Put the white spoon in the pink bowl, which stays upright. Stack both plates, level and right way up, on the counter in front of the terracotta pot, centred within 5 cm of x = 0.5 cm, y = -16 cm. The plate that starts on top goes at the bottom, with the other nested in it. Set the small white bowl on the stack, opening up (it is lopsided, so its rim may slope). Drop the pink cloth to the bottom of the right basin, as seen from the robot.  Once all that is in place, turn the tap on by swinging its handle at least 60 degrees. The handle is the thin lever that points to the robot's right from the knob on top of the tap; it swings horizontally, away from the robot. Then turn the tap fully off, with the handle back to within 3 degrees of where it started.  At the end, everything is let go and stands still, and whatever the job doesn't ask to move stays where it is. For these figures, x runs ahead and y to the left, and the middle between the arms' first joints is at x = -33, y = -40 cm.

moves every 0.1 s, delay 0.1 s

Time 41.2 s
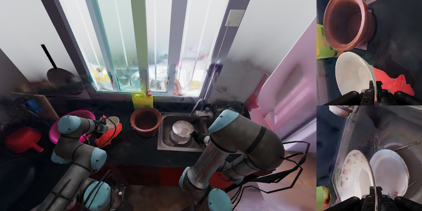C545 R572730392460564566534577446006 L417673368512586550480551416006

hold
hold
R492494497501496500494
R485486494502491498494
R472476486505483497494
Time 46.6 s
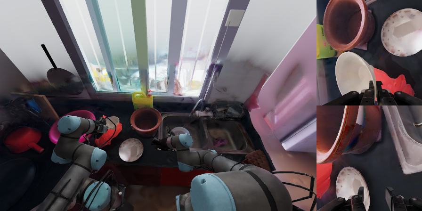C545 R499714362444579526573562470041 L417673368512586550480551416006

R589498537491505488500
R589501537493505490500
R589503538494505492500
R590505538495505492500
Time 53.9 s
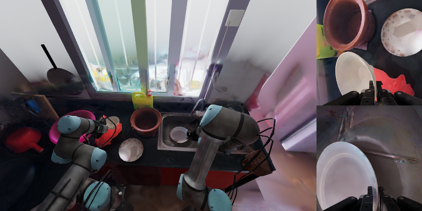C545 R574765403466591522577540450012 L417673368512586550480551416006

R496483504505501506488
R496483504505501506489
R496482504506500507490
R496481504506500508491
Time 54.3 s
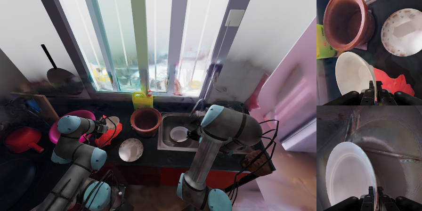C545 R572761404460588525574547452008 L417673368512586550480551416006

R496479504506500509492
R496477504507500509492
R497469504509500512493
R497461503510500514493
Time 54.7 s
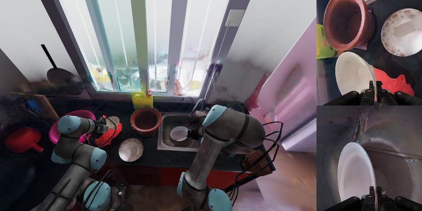C545 R571757404454583530570555454006 L417673368512586550480551416006

R501447501512500516494
R505435498513500518494
R509431496513500517494
R511431494512500516494
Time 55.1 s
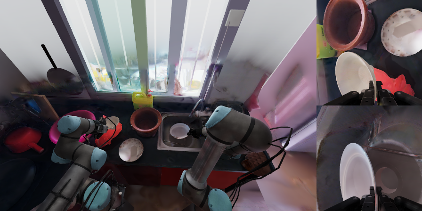C545 R572744404442573537561568460006 L417673368512586550480551416006

R509448495509501511494
R507464496506501507494
R504479498503501504494
R502489499
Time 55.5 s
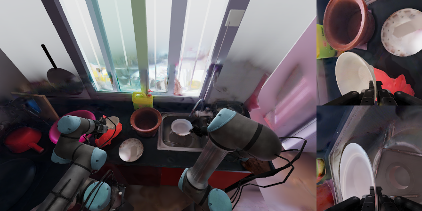C545 R574733403436565542554576465006 L417673368512586550480551416006

R501494500
R501496500
R500497500
hold
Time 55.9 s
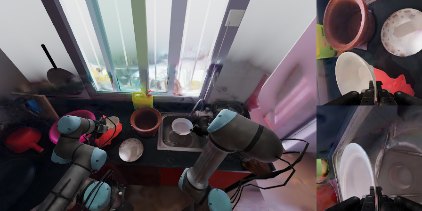C545 R574731403435564542553577465006 L417673368512586550480551416006

hold
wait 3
R489492495500498501494
R479483490499496501494
R463473477499494502494
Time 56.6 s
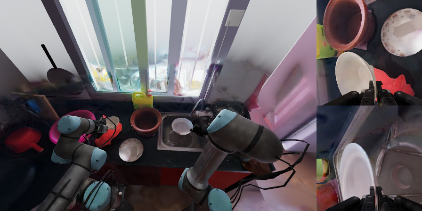C545 R573730403435564542553577465006 L417673368512586550480551416006

R451466467499492503494
R443469453499490503494
R440473442500490503494
R440482433500490502494
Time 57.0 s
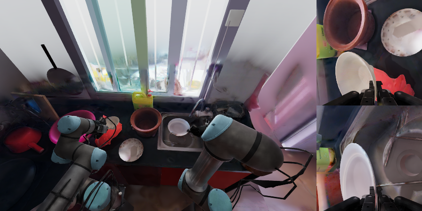C545 R561722394431563536554578468006 L417673368512586550480551416006

R441488427500490501494
R442494424500490501494
R443497422500490500494
R442498423500491500494
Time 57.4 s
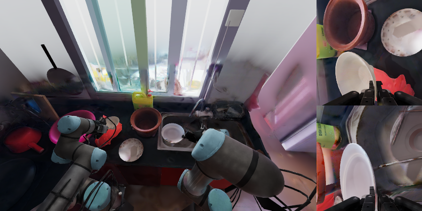C545 R548719376428562531556578473006 L417673368512586550480551416006

R441498424500491500494
R435497430500492500494
R429497436500493500494
R422495448500495500494
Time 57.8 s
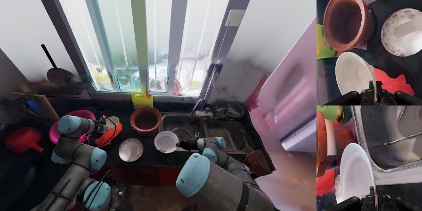C545 R535718360426562526558578476006 L417673368512586550480551416006

R417494459
R412491473500500501494
R409489484
R406487493500502501494
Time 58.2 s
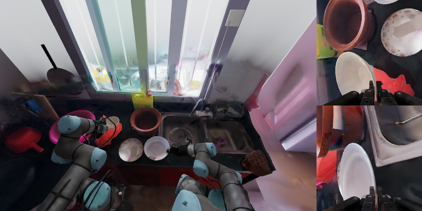C545 R514717349426563524559578478006 L417673368512586550480551416006

R404486498500503501494
R405492503500503501494
R405498507499503500494
R409508511499503500494
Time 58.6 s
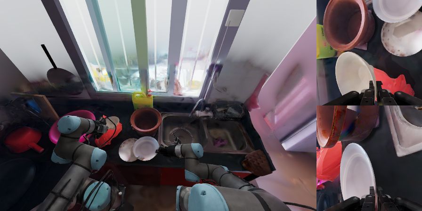C545 R494715348427563525559577477006 L417673368512586550480551416006

R414517512
R428527512499502499494
R440533511
R459535508
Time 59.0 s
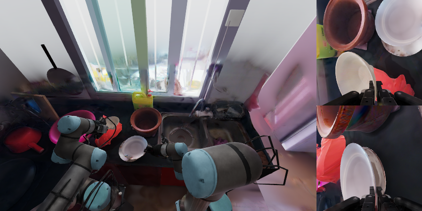C545 R474719351427564526559577475006 L417673368512586550480551416006

R474535506
R485526503
R493518502
R497510501
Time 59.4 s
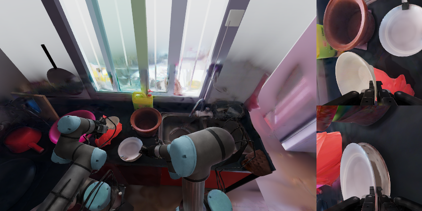C545 R468725352428564526559577475006 L417673368512586550480551416006

R499506501
R499503500
R500502500
hold
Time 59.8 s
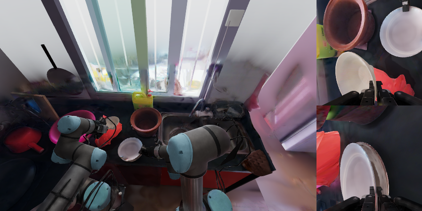C545 R468727352428564526559577475006 L417673368512586550480551416006

hold
hold
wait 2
R498498501499500497516
R497496502498500493516
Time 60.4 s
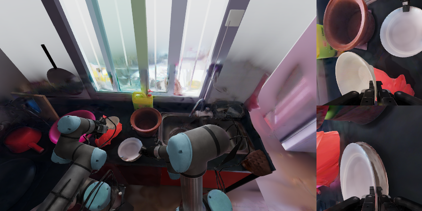C545 R468728352428565526559576474006 L417673368512586550480551416006

R496495502497500491516
R496495502496500489516
R497497501496499488507
R498499501495499487500
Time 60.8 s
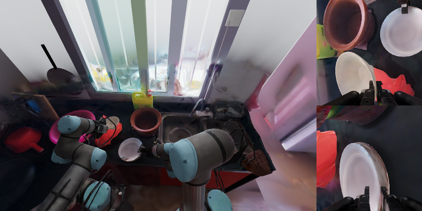C545 R467727352433571524565571472022 L417673368512586550480551416006

R499501500495499487500
R500502500495499487500
R501503500496500487500
R501503500496500487500
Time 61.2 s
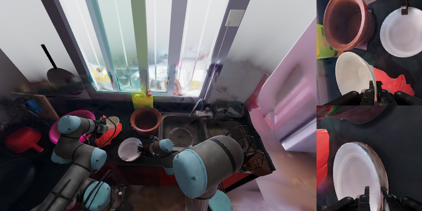C545 R467727353441578521572563470022 L417673368512586550480551416006

R502504500496500487500
R502504500496500487500
R502505500495500487500
R502505499495500487500
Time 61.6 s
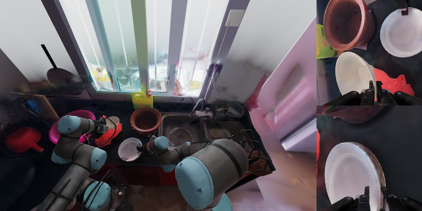C545 R467729353450584518578554468022 L417673368512586550480551416006

R502505499495500487500
R502505499495499487500
R502505500495499487500
R502505500496499487500
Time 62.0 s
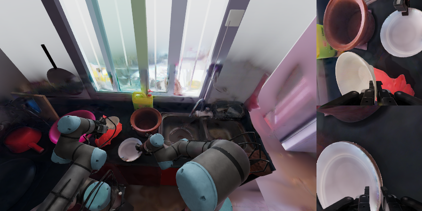C545 R468730353460591514584542467022 L417673368512586550480551416006

R503506500495500487500 L507501501500495500493
R503506499495500487500 L514501503501490500493
R503507499495500487500 L521502505501485500493
R503507499495500487500 L526503506501482500493
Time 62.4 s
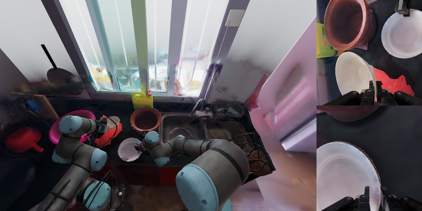C545 R468731353470595511588532466022 L419673368509586551485551416006

R505506498495500487500 L529503507501479500493
R506505497495500487500 L531503507502478500493
R509492496496500490500 L532503506502478500493
R512478495497500494500 L533503505503477500493
